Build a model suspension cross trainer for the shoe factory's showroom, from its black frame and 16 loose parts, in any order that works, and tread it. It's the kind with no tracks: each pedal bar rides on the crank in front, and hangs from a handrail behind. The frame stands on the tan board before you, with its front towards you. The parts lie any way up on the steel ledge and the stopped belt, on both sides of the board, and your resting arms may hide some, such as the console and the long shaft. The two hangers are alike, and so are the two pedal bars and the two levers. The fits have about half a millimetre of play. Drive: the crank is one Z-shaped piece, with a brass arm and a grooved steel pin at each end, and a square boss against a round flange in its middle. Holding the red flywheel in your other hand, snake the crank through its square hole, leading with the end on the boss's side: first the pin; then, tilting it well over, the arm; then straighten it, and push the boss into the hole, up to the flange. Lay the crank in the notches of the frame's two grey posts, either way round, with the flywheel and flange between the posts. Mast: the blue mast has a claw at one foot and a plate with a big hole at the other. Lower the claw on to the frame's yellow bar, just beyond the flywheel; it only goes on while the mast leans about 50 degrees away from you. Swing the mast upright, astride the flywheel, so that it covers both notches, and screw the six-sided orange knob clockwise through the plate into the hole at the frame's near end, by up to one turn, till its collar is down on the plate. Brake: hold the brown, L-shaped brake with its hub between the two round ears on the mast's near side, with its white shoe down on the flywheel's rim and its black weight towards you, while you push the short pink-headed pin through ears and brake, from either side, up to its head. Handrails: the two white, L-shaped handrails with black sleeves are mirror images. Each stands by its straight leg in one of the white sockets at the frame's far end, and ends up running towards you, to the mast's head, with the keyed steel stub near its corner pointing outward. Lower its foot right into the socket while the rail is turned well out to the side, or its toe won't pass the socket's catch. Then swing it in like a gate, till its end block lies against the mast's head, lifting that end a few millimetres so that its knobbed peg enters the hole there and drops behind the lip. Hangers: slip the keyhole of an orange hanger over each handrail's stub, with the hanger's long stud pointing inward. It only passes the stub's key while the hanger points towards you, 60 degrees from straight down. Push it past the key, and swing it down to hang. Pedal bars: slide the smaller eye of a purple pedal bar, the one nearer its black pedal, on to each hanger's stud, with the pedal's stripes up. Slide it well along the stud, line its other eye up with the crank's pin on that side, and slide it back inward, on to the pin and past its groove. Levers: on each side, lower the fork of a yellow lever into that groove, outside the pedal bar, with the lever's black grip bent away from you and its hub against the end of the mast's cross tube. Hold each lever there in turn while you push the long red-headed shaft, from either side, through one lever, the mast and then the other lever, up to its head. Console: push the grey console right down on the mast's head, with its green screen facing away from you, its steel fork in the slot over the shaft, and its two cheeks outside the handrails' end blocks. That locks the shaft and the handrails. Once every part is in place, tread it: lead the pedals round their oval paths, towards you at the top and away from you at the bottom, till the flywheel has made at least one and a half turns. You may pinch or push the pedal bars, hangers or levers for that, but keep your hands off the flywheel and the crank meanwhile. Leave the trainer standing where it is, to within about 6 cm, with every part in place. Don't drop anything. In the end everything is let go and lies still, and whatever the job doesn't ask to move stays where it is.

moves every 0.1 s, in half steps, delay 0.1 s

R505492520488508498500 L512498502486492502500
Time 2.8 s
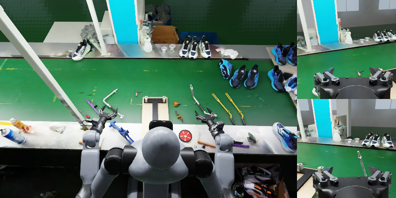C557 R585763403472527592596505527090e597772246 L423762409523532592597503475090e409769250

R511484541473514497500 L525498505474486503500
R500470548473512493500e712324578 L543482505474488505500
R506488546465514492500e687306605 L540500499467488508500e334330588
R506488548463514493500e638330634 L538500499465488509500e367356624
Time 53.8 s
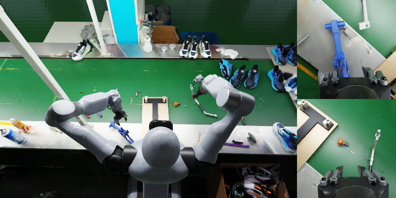C557 R576768426486595527581495559038e581637335 L439796380510598482575504566055e387667336

R497494494508490483500 L460536483502482498500e487500473
R491492493507488479500e495488480 L450548474502478498500e489498473
R491496493502492488500e512496484 L466528484500486500500
R489492493506488485500 L489508491
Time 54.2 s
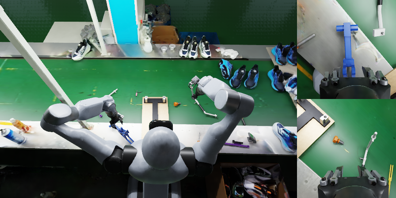C557 R576766426496595532576482563038e578635332 L432804376514598485566502575055e384668332

R495486495513484474500 Le519476508
R487484492514482470500e485486476 Le526468513
R491488491512482470500e499490478 L496498502
R485488490513480474500
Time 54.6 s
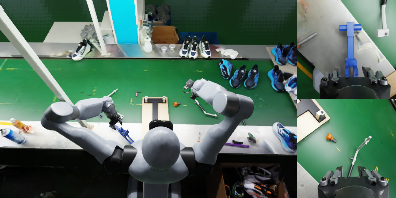C557 R576763427510590541564462567038e576632328 L431804376514598484565503576055e387665333

R489486491513478472500 L501498504
R489486491513478472500e498494484 L501498504e526472511
R491488491515478472500e513498488 L500498502e532468514
R487490490513476474500 L494496503
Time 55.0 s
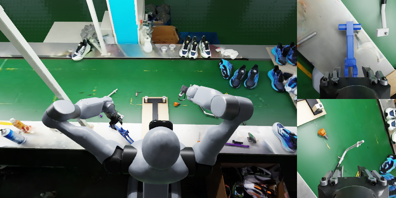C557 R575759427522581554543443570038e573630325 L432804376515598485565502576055e389663334

R489488489513476474500
R491484493515476476500e505498491
R491488489513476476500e515502494 Le525478509
R489490489511476476500 Le530474512
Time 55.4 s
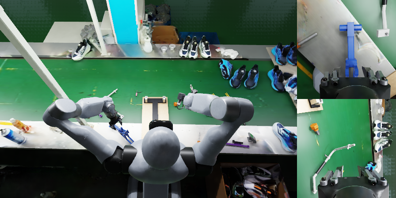C557 R574755427526570567519428567038e573630323 L431804376515598484565502576055e391660335

R489488491513474476500 L494500501
R493486491513474476500e510502497
R497490488511474476500e520502497
R495488491510472481500 Le523482509
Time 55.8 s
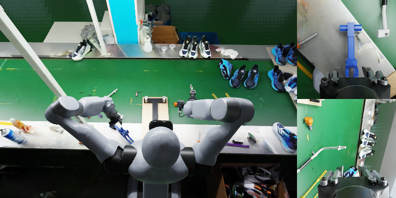C557 R573751427523557579492420560038e573630323 L431804376514598484565503576055e395657337

R497490488510472481500 Le528478511
R499486490512472480500
R497488490509472479500
R499486490508472481500e521502491
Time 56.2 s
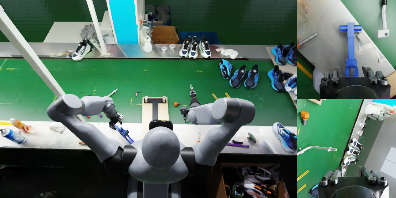C557 R571747426513546588468418547038e574630322 L431804376514598485565503576055e398655338

R497486492508470483500e531502488 Le519486508
R501484494508470485500 Le523484509
R499484492508470483500
R501480494506470483500e520498479
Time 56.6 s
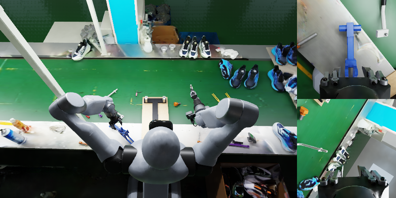C557 R569743425496539592448421532038e576629320 L431804376514598485565502576055e401653339

R499480496504468483500e531500472
R504474499506470485500 Le517490506
R502476500504468485500 Le521488507
R502476500502466486500e521500473
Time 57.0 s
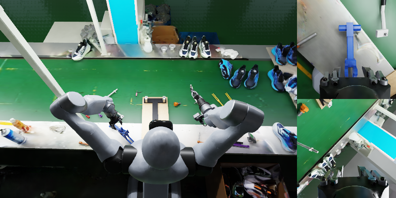C557 R568739424477538590433427514038e579629315 L431804376515598485565502576055e402653340

R504472501500468486500e532502468
R504470501499468490500
R500470502498466488500
R502472504497468488500 Le519490508
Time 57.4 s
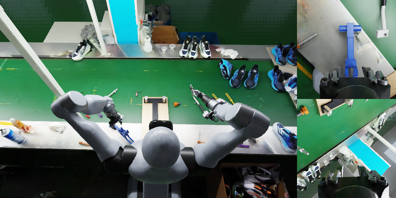C557 R566734423458541581426433495038e582629311 L431804376514598485565502576055e404652340

R500470502493466489500e524504485 Le521488507
R500470502490466487500e531508488
R499462506493468489500
R493464505489468491500
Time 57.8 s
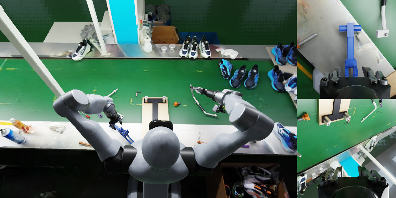C557 R565729421443551565424438481038e584629310 L431804376514598485565502576055e406650341

R496470502483468490500
R497472504483472490500e513510525 Le513492504
R497474506487478492500e515510522 Le515492504
R495478505489482495500
